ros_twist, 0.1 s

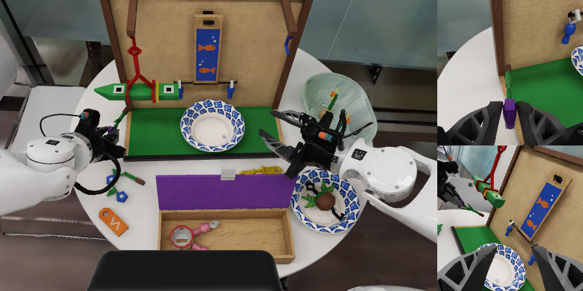R 427 -168 256, 69 70 -20, 70 -57 42, 34. L 517 185 110, 80 -23 -55, -27 -96 0, 12. Camera 3 -3 847, 53 -8 -84, -6 -100 6

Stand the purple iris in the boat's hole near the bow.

right_twist: {linear: {x: 0.025, y: 0.056, z: -0.007}, angular: {x: -0.13, y: -0.31, z: 0.17}}
right_gripper: {position: 0.027}
left_twist: {linear: {x: -0.067, y: -0.057, z: 0.032}, angular: {x: 0.11, y: 0.28, z: -0.09}}
left_gripper: {position: 0.000}
